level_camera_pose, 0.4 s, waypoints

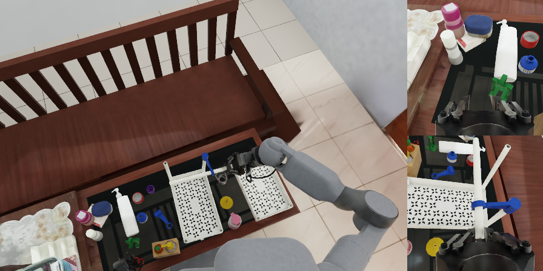R 71 1185 424, -54 84 8, -26 -25 93, 16. L -359 1348 90, -37 81 45, 83 8 55, 38. Camera 1461, -1 90 44, 100 1 0
R518796356446584508474475593016 L410837272463581545583508555038

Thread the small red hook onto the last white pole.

R518796356446584508474475593000 L420844268463584540577503564037
